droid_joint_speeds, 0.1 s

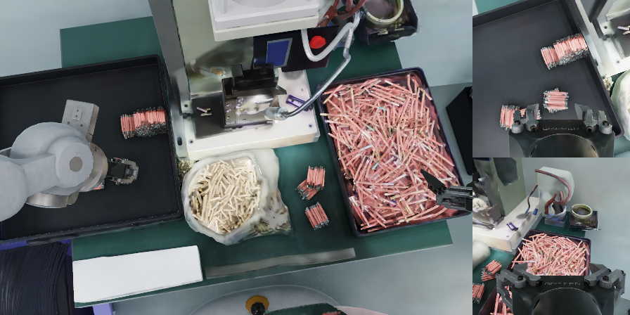R joints -120 72 70 135 19 -31 -38, 303 -332 169, 78 24 -57, 29 -96 0, 102. L joints 127 34 -56 -119 -128 26 -30, 396 239 100, 24 -9 -97, -35 -94 0, 63. Camera 100 65 1012, 29 -5 -95, -16 -99 0

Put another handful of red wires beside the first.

[0.00, 0.00, 0.00, 0.00, 0.00, 0.00, 0.00, 0.00, 0.02, 0.03, 0.02, 0.01, 0.01, -0.03, 0.03, 0.37]
